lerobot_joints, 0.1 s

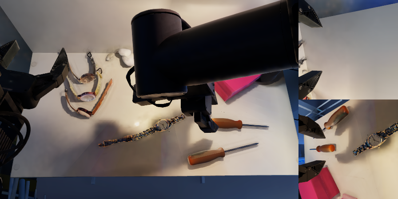R joints -127 -7 129 -108 -95 79 19, 356 -191 69, -3 -50 -87, 100 -8 1, 59. L joints 2 10 11 -157 22 75 -1, 484 218 195, 95 -17 -27, -18 -98 -1, 103. Camera 152 -1 703, 36 -4 -93, -1 -100 4
{"right_j1.pos": -126.5, "right_j2.pos": -6.8, "right_j3.pos": 129.1, "right_j4.pos": -107.9, "right_j5.pos": -94.5, "right_j6.pos": 79.3, "right_j7.pos": 18.8, "right_grip.pos": 57, "left_j1.pos": 1.5, "left_j2.pos": 10.2, "left_j3.pos": 11.4, "left_j4.pos": -157.4, "left_j5.pos": 21.7, "left_j6.pos": 75.0, "left_j7.pos": -1.1, "left_grip.pos": 100}

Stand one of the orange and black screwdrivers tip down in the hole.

{"right_j1.pos": -124.2, "right_j2.pos": -8.3, "right_j3.pos": 130.9, "right_j4.pos": -109.2, "right_j5.pos": -93.4, "right_j6.pos": 77.8, "right_j7.pos": 16.7, "right_grip.pos": 56, "left_j1.pos": 1.5, "left_j2.pos": 10.2, "left_j3.pos": 11.4, "left_j4.pos": -157.4, "left_j5.pos": 21.7, "left_j6.pos": 75.0, "left_j7.pos": -1.1, "left_grip.pos": 100}
